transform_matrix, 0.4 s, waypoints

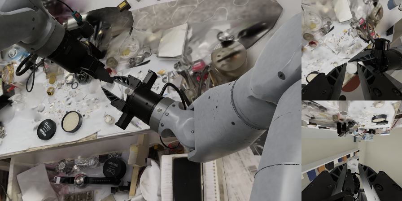R 446 102 161, 61 79 9, -79 61 0, 25. L 449 105 169, -16 -21 -97, -58 -77 26, 25. Camera 99 -229 725, 42 34 -84, -6 -92 -40
right matrix: 0.050 -0.795 0.605 0.446 0.070 0.607 0.792 0.102 -0.996 0.003 0.085 0.161; gripper: 0.025
left matrix: 0.796 -0.585 -0.157 0.449 -0.605 -0.768 -0.210 0.105 0.002 0.262 -0.965 0.169; gripper: 0.025

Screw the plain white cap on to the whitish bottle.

right matrix: 0.050 -0.794 0.606 0.446 0.069 0.608 0.791 0.101 -0.996 0.002 0.086 0.161; gripper: 0.045
left matrix: 0.796 -0.584 -0.160 0.448 -0.605 -0.767 -0.211 0.105 0.001 0.264 -0.964 0.169; gripper: 0.019
